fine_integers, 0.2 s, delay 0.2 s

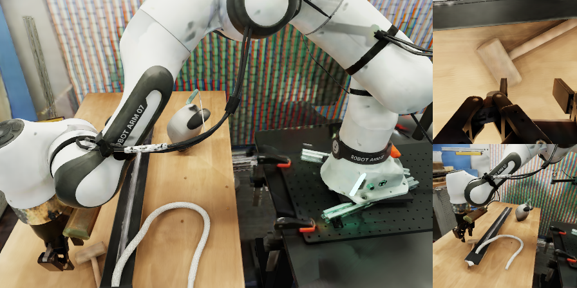R 685 194 69, -3 0 -100, 6 100 0, 52. Camera 383 576 707, -3 -76 -65, -100 4 0
68547,19434,6867,-966,-31138,-47,5248

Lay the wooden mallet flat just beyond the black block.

68701,17564,6738,4476,-31101,-9,5229
